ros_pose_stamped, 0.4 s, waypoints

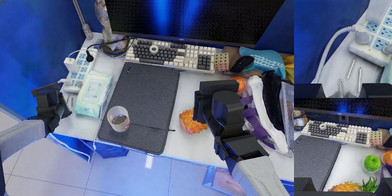R 466 -132 187, 83 21 -52, 25 -97 0, 39. L 430 425 12, 63 40 -66, 53 -85 0, 18. Camera 159 -20 763, 47 12 -88, 20 -98 -2
right_pose: {position: {x: 0.4662, y: -0.1318, z: 0.1867}, orientation: {x: -0.864, y: -0.111, z: -0.487, w: 0.061}}
right_gripper: {position: 0.0392}
left_pose: {position: {x: 0.4302, y: 0.4254, z: 0.0124}, orientation: {x: -0.876, y: -0.253, z: -0.394, w: 0.113}}
left_gripper: {position: 0.0179}

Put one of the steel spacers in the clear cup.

right_pose: {position: {x: 0.4659, y: -0.1320, z: 0.1861}, orientation: {x: -0.865, y: -0.115, z: -0.485, w: 0.063}}
right_gripper: {position: 0.0399}
left_pose: {position: {x: 0.4267, y: 0.4246, z: 0.0062}, orientation: {x: -0.880, y: -0.255, z: -0.385, w: 0.111}}
left_gripper: {position: 0.0000}
